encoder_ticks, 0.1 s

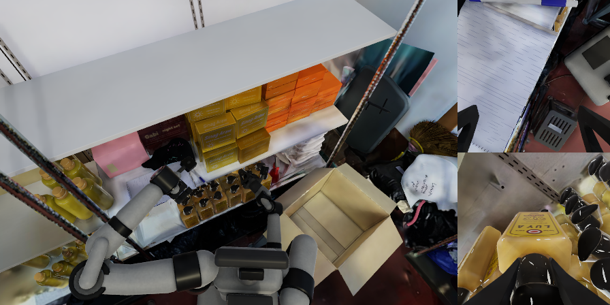R joints 25 -3 -8 -122 33 40 -16, 504 13 267, 77 63 -9, 36 -55 -76, 26. L joints -90 97 -54 -141 75 82 -25, 277 263 551, 28 1 -96, -61 -77 -18, 89. Camera -130 47 1441, 54 3 -84, 5 -100 0
2327,2009,1956,660,2423,2506,1861,26,1023,3157,1431,447,2900,2976,1765,89

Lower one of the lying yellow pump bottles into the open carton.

2323,2006,1955,655,2427,2498,1855,0,1023,3157,1431,447,2900,2976,1765,89
